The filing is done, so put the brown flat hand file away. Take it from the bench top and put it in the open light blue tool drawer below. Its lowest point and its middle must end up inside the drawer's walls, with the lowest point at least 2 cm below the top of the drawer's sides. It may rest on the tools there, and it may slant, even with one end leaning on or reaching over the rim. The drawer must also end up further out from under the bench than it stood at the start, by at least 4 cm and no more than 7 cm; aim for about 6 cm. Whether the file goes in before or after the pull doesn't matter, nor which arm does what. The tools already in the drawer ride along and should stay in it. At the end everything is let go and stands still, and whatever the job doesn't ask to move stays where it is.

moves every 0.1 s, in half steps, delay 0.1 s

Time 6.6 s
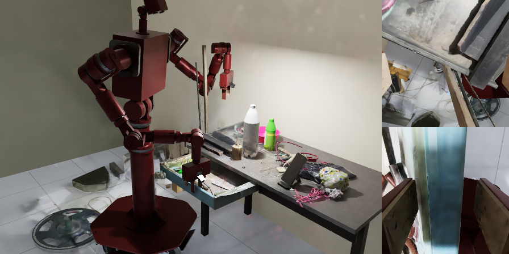C520 R507729651499600500421500438036e438654635 L554650787499600498463497407075e531633825

R496436491
R493422481
R483426457
R477432435
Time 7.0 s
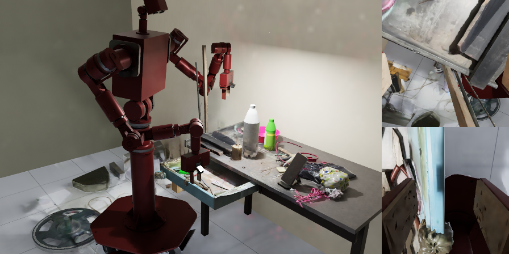C520 R506714646500600500421500438036e437654632 L554650787499600498463497407075e531633825

R474448435
R475464436
R480476450
R485480461
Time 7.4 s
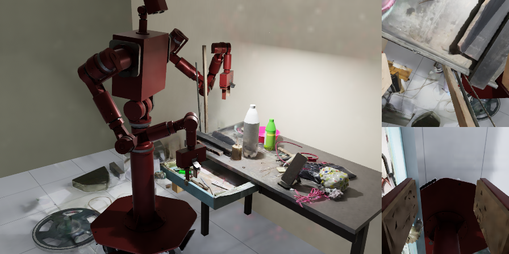C520 R501705632500600500421500439036e434655624 L554650787499600498463497407075e531633825

R492490479
R498498496
hold
hold
